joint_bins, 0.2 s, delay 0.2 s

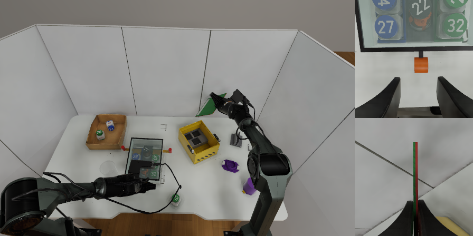R joints 4 109 -90 11 21 33, 561 -253 268, 79 13 -60, -32 -75 -59, 4. L joints -57 90 -41 30 41 -77, 203 111 124, 36 1 -93, -6 -100 -4, 39. Camera -103 -45 923, 65 -1 -76, 1 -100 2

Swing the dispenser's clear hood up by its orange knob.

120 133 112 119 150 116 0 128 128 128 130 128 126 103
